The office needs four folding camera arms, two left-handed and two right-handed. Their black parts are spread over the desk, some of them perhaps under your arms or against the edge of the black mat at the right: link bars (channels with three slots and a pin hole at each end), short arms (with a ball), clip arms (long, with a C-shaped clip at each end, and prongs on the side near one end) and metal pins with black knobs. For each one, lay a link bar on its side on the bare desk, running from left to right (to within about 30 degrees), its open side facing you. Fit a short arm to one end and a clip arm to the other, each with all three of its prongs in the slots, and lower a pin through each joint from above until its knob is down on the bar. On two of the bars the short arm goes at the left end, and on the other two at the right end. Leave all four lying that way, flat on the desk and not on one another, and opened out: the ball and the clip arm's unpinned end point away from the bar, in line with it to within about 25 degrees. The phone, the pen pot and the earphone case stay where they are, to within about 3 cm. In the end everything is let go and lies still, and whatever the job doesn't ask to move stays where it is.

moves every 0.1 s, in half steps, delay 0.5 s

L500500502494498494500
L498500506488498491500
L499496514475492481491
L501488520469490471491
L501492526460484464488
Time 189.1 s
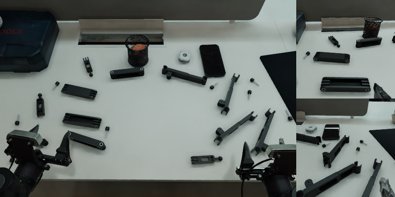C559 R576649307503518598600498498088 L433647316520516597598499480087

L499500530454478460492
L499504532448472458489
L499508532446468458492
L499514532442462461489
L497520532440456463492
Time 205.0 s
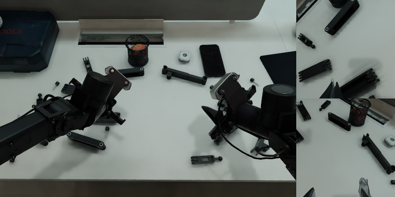C559 R537633330441548565571492570043 L468642342506570571573545449000

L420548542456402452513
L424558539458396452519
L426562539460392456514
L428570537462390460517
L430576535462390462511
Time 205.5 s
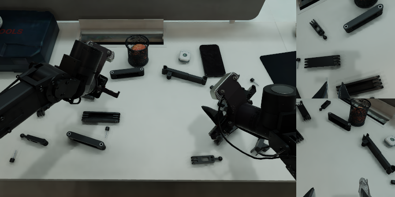C559 R537633330441548565571492570043 L456636351495581558596520480019

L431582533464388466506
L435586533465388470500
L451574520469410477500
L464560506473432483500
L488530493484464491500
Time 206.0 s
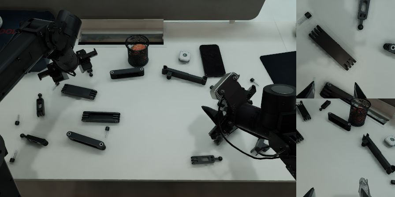C559 R537633330441548565571492570043 L437650365489596524579494561047

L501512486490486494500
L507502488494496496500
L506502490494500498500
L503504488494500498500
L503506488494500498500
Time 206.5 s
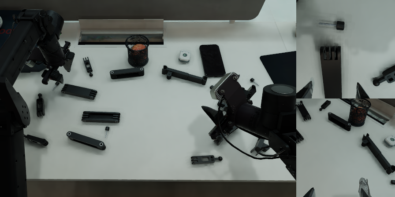C559 R537633330441548565571492570043 L424665373496600501524500597048

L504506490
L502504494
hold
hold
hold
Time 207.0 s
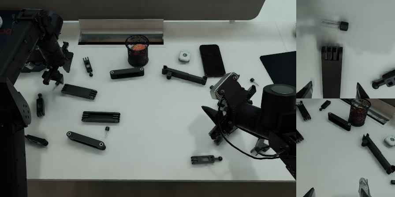C559 R537633330441548565571492570043 L425665372497600500522501597048

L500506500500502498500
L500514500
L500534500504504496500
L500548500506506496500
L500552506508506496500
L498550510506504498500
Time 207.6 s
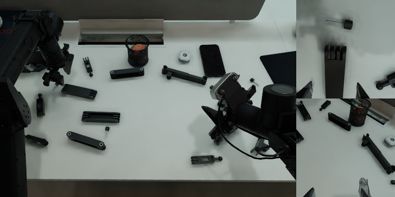C559 R537633330441548565571492570043 L425666371497600498522503597048

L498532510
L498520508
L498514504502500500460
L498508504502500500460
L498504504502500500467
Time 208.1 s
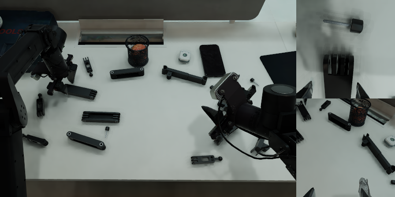C559 R537633330441548565571492570043 L426678369500600497525502597048

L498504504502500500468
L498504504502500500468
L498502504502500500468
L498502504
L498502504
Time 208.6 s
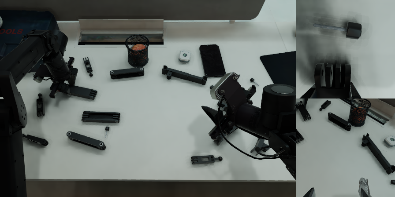C559 R537633330441548565571492570043 L426680370500600499525501597033

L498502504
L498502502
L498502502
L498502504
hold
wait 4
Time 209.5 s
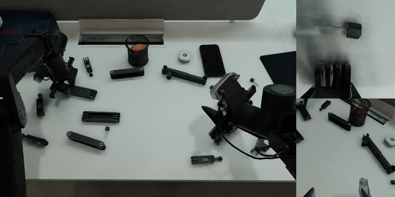C559 R537633330441548565571492570043 L426680370500600500525500597033

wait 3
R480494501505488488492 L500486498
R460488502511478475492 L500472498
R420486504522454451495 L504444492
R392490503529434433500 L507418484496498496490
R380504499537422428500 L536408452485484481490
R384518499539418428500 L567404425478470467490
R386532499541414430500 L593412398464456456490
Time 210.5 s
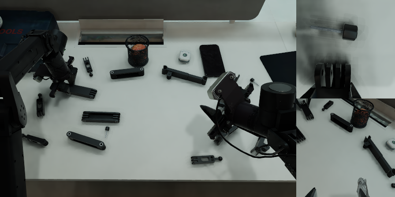C559 R533631330439549562564485575037 L426679372500600501525499597033

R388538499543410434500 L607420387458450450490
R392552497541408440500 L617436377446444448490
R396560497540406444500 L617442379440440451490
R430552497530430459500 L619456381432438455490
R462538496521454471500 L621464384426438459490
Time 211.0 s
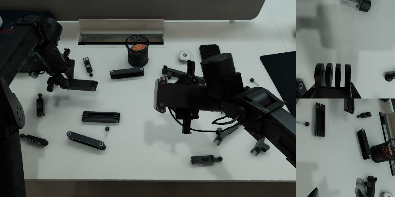C559 R503630331437567539491444582036 L434663363516598493510506599033

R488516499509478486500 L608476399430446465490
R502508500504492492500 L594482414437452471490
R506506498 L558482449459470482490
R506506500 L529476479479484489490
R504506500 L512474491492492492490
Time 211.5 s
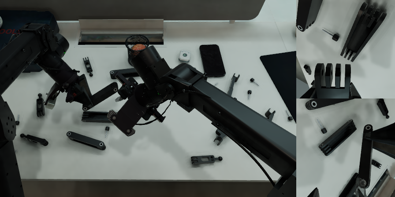C559 R480641331445581521429441540036 L460656337556576468476552582033

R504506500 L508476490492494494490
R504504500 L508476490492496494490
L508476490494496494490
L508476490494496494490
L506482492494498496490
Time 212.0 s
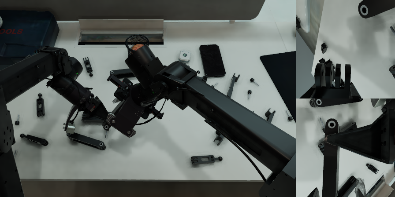C559 R480641331446582520427442536036 L471657326570561462469573560033

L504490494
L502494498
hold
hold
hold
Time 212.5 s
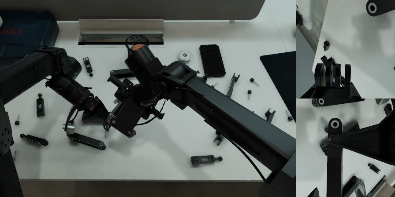C559 R480641331447582520426443536036 L472654326572559462469575558033

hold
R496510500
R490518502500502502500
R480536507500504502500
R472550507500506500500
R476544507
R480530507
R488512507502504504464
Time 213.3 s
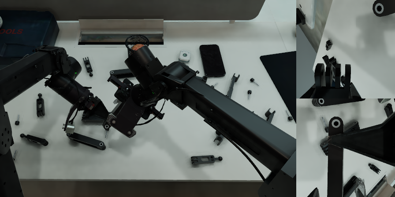C559 R480643331447582520426443536036 L472653325572558462469576557033

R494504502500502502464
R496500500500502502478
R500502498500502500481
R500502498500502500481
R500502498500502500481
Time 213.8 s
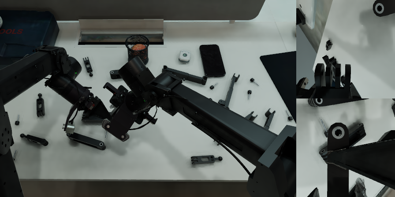C559 R475651333447582522427443538022 L472654325572558462469576557033

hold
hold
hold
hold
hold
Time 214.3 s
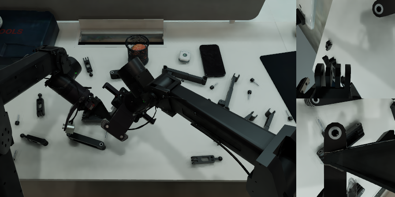C559 R475651333447582522427443538019 L472654325572558462469576557033

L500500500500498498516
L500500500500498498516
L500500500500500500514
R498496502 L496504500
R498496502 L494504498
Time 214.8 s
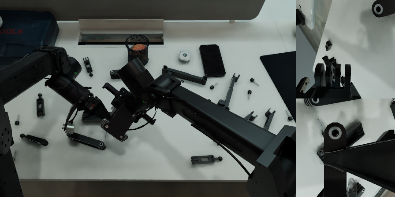C559 R475651333447582523428443538019 L472654325572558462469576557033

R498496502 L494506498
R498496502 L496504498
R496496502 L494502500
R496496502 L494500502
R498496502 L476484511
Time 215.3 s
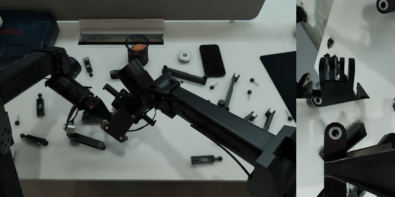C559 R475652332448583522427444539019 L472653326573557462470577557048

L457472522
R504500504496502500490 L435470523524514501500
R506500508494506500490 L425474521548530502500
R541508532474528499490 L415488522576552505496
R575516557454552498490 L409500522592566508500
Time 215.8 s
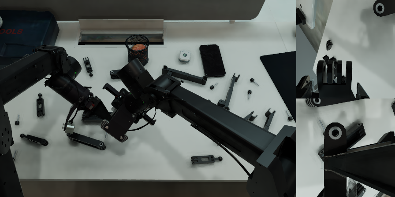C559 R475652332448582522427443539019 L471652326572558462469576557048

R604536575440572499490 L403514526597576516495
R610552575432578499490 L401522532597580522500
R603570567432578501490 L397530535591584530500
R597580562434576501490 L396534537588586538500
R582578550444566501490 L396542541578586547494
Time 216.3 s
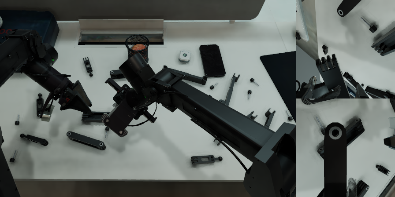C559 R481651339450584520435448556019 L453647332562573472487545589045

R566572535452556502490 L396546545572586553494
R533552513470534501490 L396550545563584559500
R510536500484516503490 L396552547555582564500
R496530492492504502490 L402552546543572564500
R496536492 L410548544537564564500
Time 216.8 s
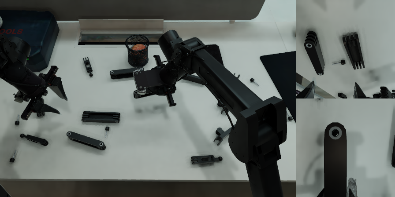C559 R506667360458590507486486598019 L429654338533594500545484588040

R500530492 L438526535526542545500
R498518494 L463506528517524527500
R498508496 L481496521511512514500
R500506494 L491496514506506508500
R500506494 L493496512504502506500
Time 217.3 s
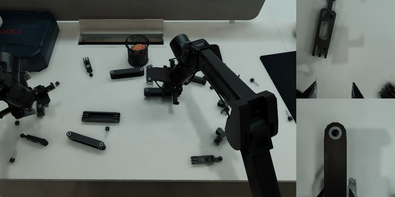C559 R510677362457590503501497600019 L408669343498597525592492539038

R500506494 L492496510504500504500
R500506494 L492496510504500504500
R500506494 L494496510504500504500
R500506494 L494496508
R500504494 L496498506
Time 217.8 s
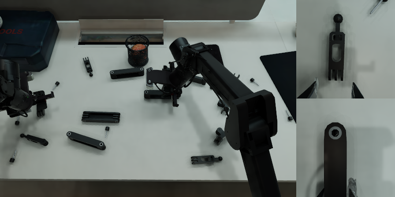C559 R510678362457590502501498600019 L404670345492595531596499529038

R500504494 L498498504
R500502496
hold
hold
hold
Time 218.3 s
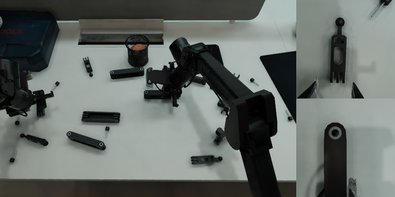C559 R510678362457590502501498600019 L403670346490594533596500529038

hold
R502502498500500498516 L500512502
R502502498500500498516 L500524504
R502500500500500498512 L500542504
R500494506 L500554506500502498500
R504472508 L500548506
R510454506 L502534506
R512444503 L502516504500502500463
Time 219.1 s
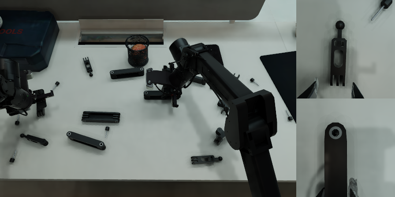C559 R510679361457590500501500600031 L403671347490594533596500529038

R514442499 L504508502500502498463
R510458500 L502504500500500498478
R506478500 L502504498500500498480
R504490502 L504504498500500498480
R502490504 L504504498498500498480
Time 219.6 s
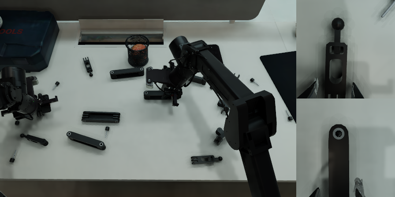C559 R511674361458591500501501600033 L402681348490594533596501528022

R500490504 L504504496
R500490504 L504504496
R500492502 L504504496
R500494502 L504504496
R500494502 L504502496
